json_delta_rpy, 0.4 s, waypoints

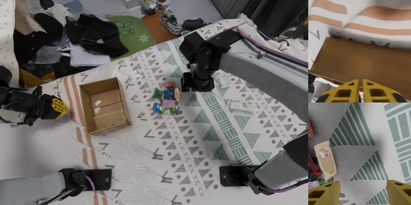R 336 -119 67, -3 -5 -100, -1 -100 5, 51. L 245 359 120, -4 -54 -84, 93 29 -23, 4. Camera 138 48 551, 29 -1 -96, -2 -100 1

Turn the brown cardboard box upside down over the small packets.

{"right": {"position": {"x": 6.1, "y": -2.7, "z": -52.6}, "rotation": {"roll": 2.3, "pitch": -0.5, "yaw": 1.3}, "grip": 0.53}, "left": {"position": {"x": 0.7, "y": 0.7, "z": 0.2}, "rotation": {"roll": -0.3, "pitch": 0.3, "yaw": 0.5}}}
